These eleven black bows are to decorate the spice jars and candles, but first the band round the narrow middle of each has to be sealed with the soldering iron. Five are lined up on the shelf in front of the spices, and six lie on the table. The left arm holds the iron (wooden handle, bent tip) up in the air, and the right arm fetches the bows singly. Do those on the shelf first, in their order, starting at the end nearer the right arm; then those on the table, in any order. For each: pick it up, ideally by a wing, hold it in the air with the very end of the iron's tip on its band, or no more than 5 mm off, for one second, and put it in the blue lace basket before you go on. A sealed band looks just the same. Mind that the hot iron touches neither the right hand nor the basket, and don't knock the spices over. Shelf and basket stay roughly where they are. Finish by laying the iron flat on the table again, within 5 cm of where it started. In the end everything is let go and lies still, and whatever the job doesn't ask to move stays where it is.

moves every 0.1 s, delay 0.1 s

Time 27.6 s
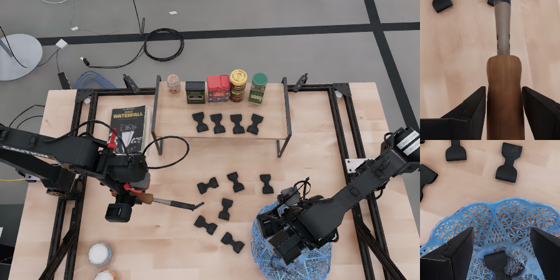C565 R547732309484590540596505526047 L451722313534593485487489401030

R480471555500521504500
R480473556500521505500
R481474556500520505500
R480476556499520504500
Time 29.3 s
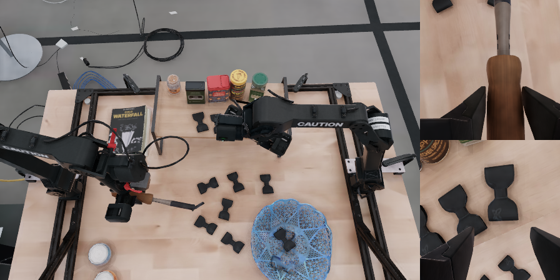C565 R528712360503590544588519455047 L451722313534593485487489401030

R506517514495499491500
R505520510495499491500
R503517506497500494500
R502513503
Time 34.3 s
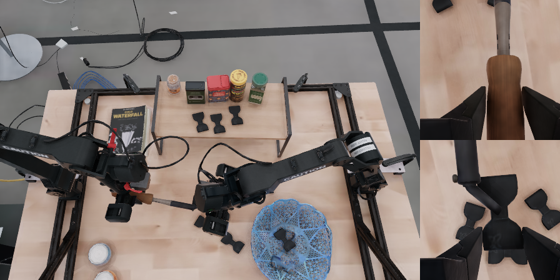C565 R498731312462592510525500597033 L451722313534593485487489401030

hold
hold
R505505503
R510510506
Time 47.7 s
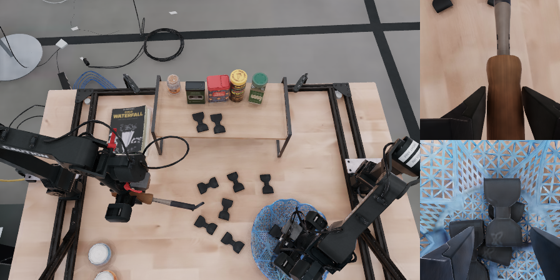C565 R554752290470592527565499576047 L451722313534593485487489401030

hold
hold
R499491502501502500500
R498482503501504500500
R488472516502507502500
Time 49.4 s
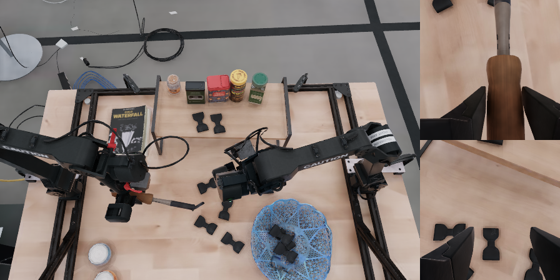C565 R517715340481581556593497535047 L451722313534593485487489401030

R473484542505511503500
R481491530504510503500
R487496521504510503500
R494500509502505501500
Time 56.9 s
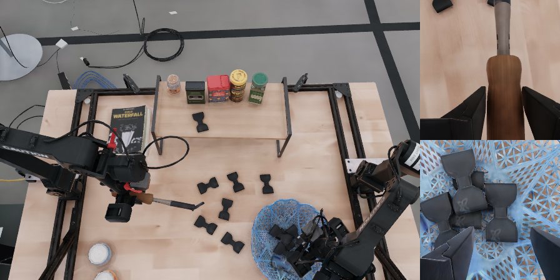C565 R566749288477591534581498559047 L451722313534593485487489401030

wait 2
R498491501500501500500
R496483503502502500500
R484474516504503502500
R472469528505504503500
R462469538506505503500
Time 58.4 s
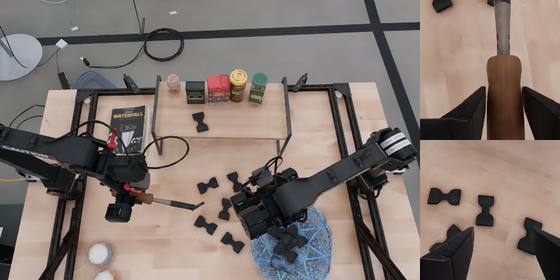C565 R527722326476579557591497542047 L451722313534593485487489401030

R454479546507506504500
R455481546507506503500
R455481546507506503500
R460485542507505503500
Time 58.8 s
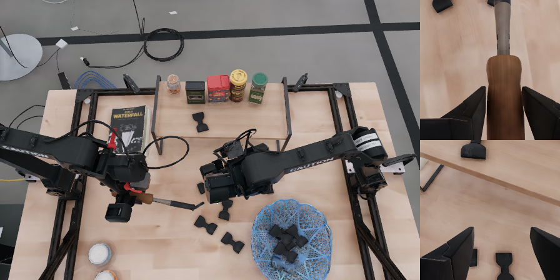C565 R511715342477572565594498535047 L451722313534593485487489401030

R464487538507505504500
R475493527506504503500
R483497519505504503500
R492500508503503501500
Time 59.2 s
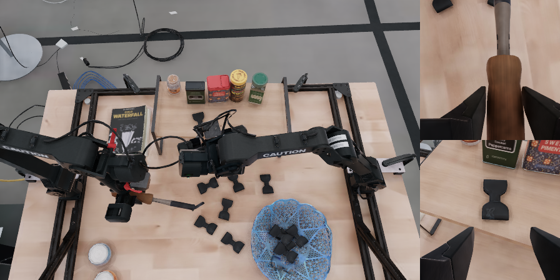C565 R496711357479565573596499529047 L451722313534593485487489401030

R497499503
hold
hold
hold
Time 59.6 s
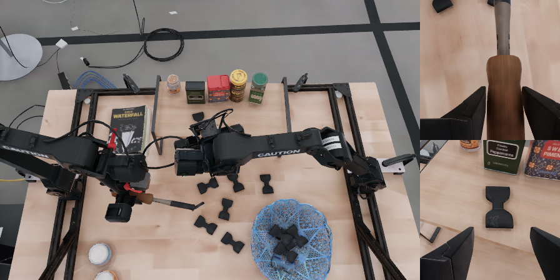C565 R494711359480563575596499526047 L451722313534593485487489401030

hold
R498506508
R496512515
R495518518
R495520516
R497518511
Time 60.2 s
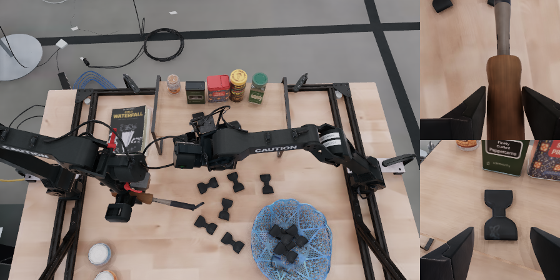C565 R493716364480563575597499526047 L451722313534593485487489401030

R498513507
R499506503500500500474
R500502501500500500474
R500500499500499500483
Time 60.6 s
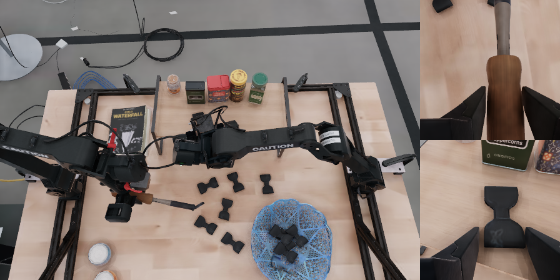C565 R492720367480563575597500526035 L451722313534593485487489401030

R501500499500499500490
R500501499500500500490
R500501500500500500490
hold
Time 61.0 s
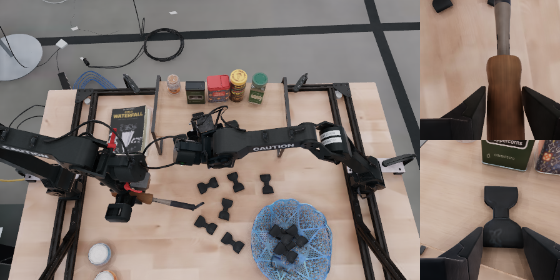C565 R492720367480563575596499526032 L451722313534593485487489401030

hold
hold
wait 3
R501491497
R502482494
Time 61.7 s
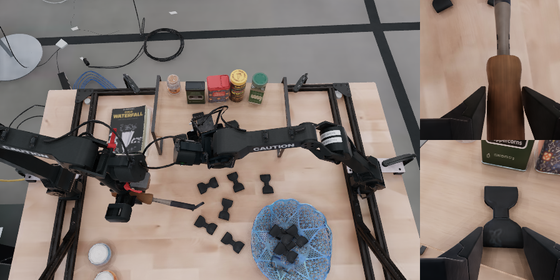C565 R492720367480563575596500526032 L451722313534593485487489401030

R507480479499492499490
R512483465499484499490
R517500449499477498490
R520514441498475498490
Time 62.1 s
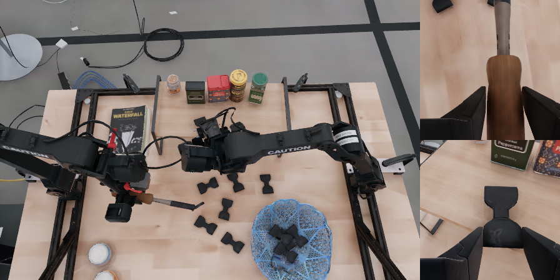C565 R496714357470564571592498540032 L451722313534593485487489401030

R519527438498473497490
R516531440498472497490
R511533445498472498490
R507534450498472498490
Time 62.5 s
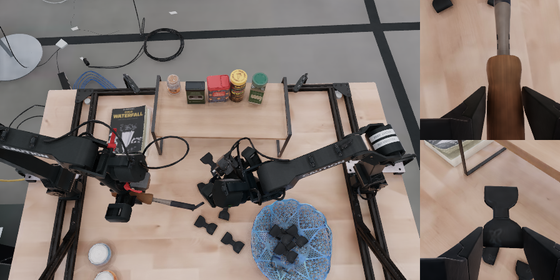C565 R503722335451567556574497567032 L451722313534593485487489401030

R499529457498473498490
R492523461498474498490
R487507472498476499490
R485494479498478499490
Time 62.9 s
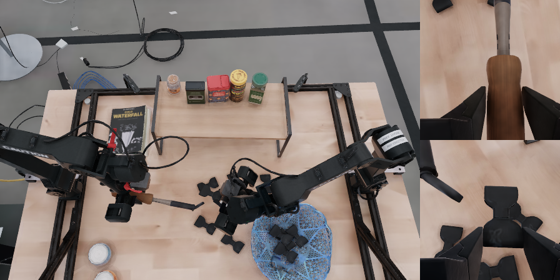C565 R503734316436571529540499592032 L451722313534593485487489401030

R488488487499487499490
R491488492500495500490
R496494497
R499499499
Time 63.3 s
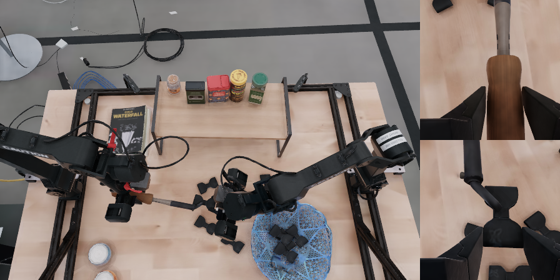C565 R499731312433572517525500597032 L451722313534593485487489401030

hold
hold
hold
hold
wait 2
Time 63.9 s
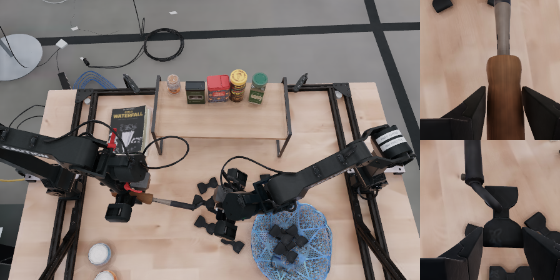C565 R499731312433572517525500597032 L451722313534593485487489401030

hold
hold
hold
hold
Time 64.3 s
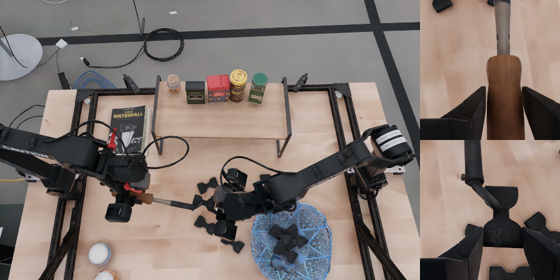C565 R499731312433572517525500597032 L451722313534593485487489401030

hold
hold
hold
hold
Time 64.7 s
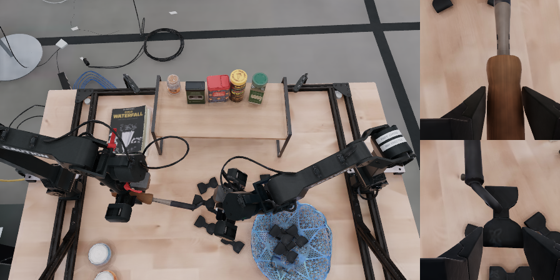C565 R499731312433572517525500597032 L451722313534593485487489401030

hold
R505504503500497500490
R510509506500493499490
R522508497501485499490
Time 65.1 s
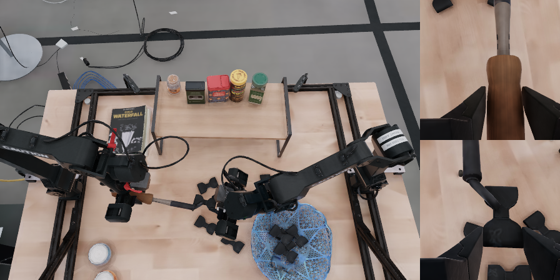C565 R499732312433572517524500597032 L451722313534593485487489401030

R530504487500479499490
R543498473500475499490
R552494468500474499490
R557494466501475499490
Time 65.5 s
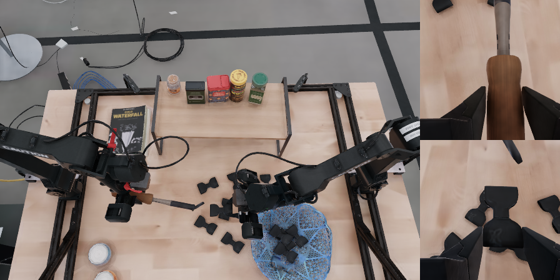C565 R514733307432573496494500600032 L451722313534593485487489401030

R558498467500476498490
R558504469500483499490
R559509471500489499490
R552520475500495500490
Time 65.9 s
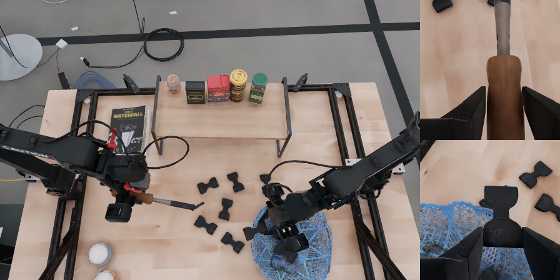C565 R534732295437574477467501594032 L451722313534593485487489401030

R544528478
R527534486
R513534491
R502526496
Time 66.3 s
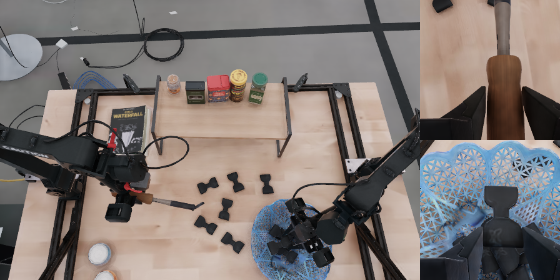C565 R552744287438574475463500593032 L451722313534593485487489401030

R500518497
R498509499500500500517
R499504499500500500517
R500501500500500500513
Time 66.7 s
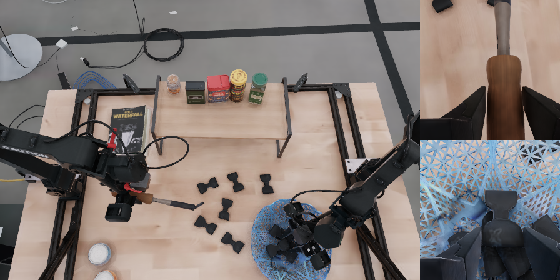C565 R552750286438574475463500593040 L451722313534593485487489401030

hold
hold
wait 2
R500491500500497499500
R499483501501494499500
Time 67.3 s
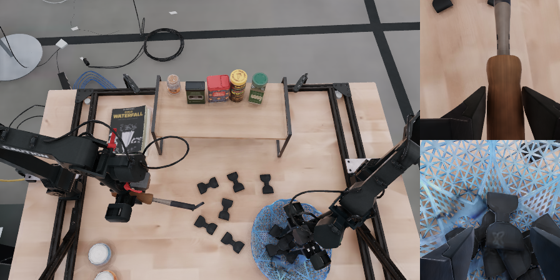C565 R552750286438574475463500593047 L451722313534593485487489401030

R487471512502487499500
R476465523503483498500
R465467534503479498500
R460474538503477498500
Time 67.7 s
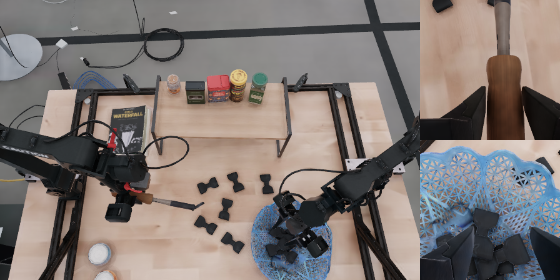C565 R545739292446577466447500585047 L451722313534593485487489401030

R457487544504476498500
R457496545504476497500
R458508546504477497500
R458515545505477498500
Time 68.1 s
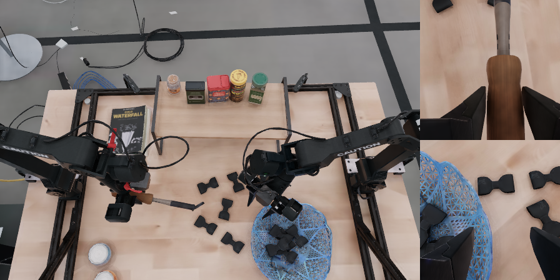C565 R528735310462580454423500564047 L451722313534593485487489401030

R464523538504478497500
R470525532504478498500
R480522520503480498500
R487516511503482498500
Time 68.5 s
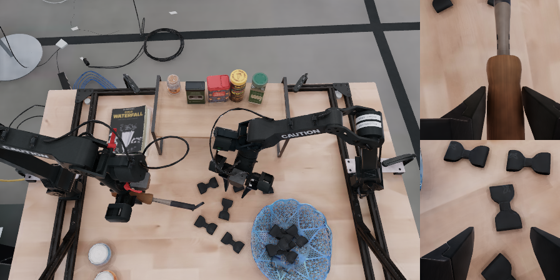C565 R515744324480583448407501537047 L451722313534593485487489401030

R494507503502490499500
R497502501501496500500
hold
hold
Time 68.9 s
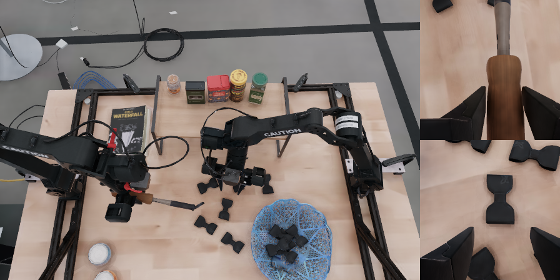C565 R513747325488584448403502525047 L451722313534593485487489401030

hold
hold
R498508495
R495515489
R495522487500501500500
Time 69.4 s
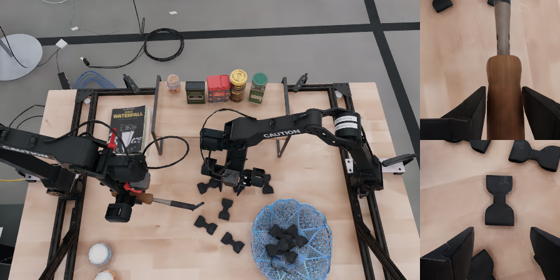C565 R512748324488584448403502525047 L451722313534593485487489401030

R496525488
R498521492
R499514495
R500507498500500500474
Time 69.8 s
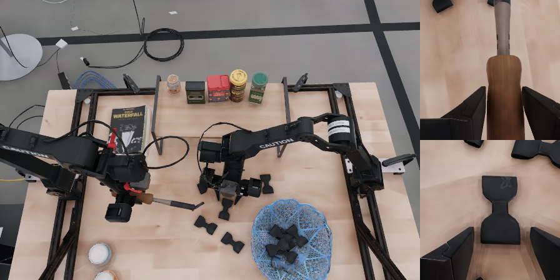C565 R511757320488585448403502526047 L451722313534593485487489401030

R500502499500500500474
R501501500500500499483
R501501500500500499489
R500501500500500500489
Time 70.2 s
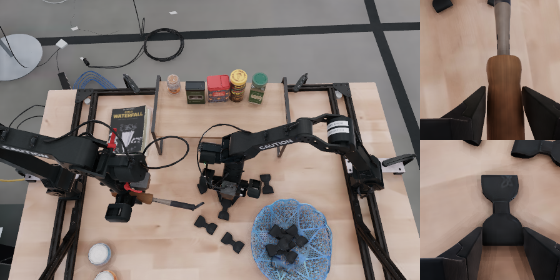C565 R511757320487584448403501526033 L451722313534593485487489401030

R500501500500500500489
hold
hold
hold
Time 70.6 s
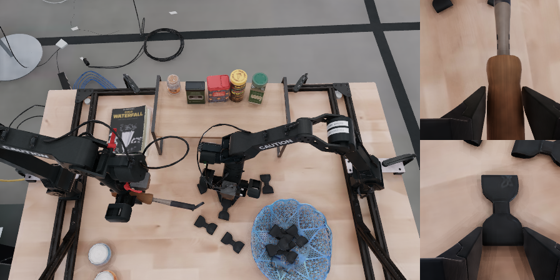C565 R511757320487584448403501526033 L451722313534593485487489401030

R501498501
R501495501
R500489502500508500490
R499484503500515501490
R497478500499524501490
R495474498499529500490
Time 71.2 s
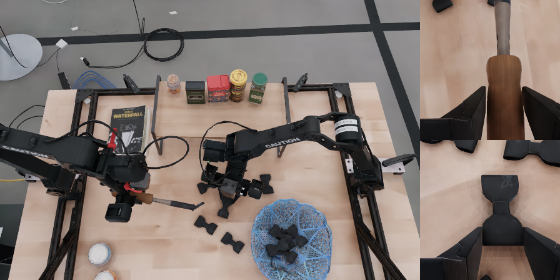C565 R511753321481585451408502539033 L451722313534593485487489401030

R491474495499533500490
R488474492499534500490
R487477491499536500490
R488479490499538500490
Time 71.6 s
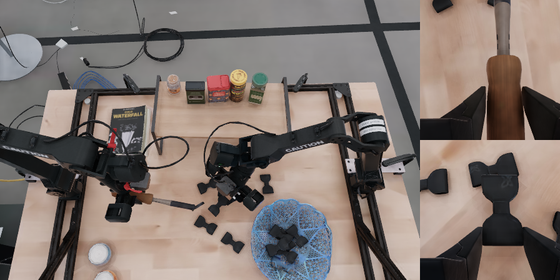C565 R508744318462586465435502576033 L451722313534593485487489401030

R488482491499537501490
R489483491499537501490
R489484493499535501490
R490485494499534501490
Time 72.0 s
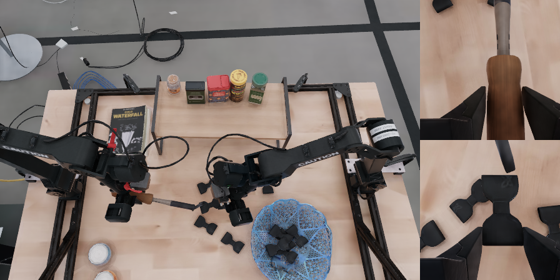C565 R503738314450586489480501598033 L451722313534593485487489401030

R492487496499531500490
R494489496499529500490
R495490496499518501490
R495492497500508501490
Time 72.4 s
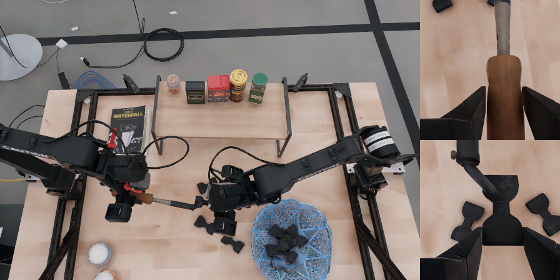C565 R500734313450586510521500598033 L451722313534593485487489401030

R496494497
R497495498
R498496498
R499498500
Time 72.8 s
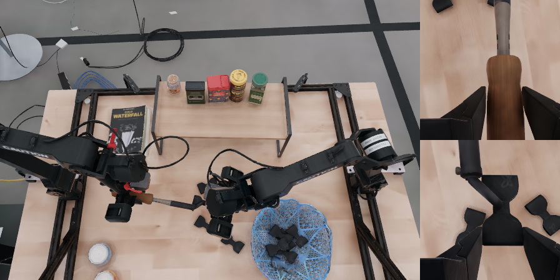C565 R499732312450586513525500597033 L451722313534593485487489401030

hold
hold
R500498499
hold
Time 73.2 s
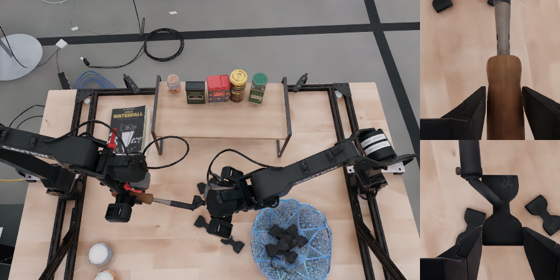C565 R499732312450586513525500597033 L451722313534593485487489401030

hold
hold
hold
hold
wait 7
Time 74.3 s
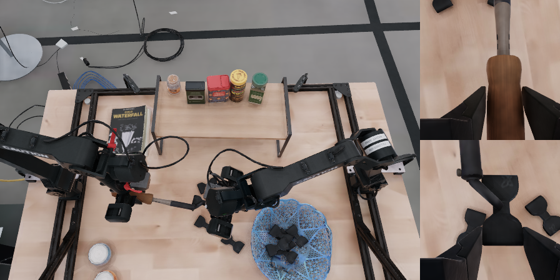C565 R499732312450586513525500597033 L451722313534593485487489401030

hold
hold
hold
hold
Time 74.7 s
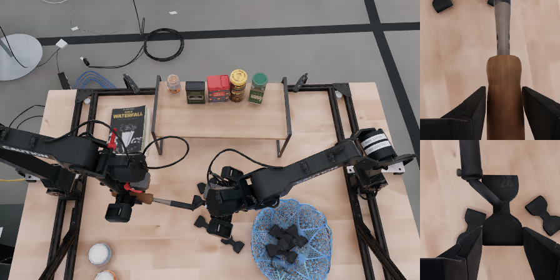C565 R499732312450586513525500597033 L451722313534593485487489401030

hold
hold
hold
hold
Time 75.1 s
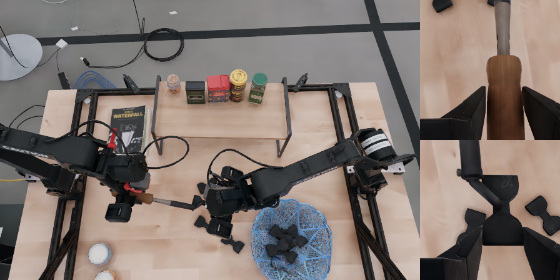C565 R499732312450586513525500597033 L451722313534593485487489401030

R505505503
R511511507
R527512496500504498490
R538509483499508498490
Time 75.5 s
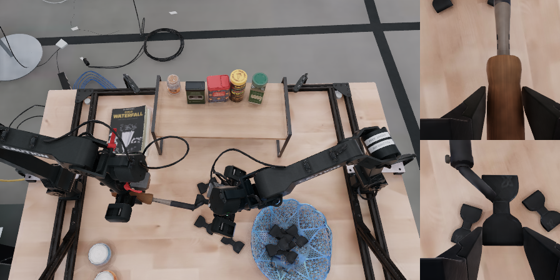C565 R502734313450586513526500597033 L451722313534593485487489401030

R551503472498511498490
R558498470498513497490
R563497471498515497490
R564497473498515497490
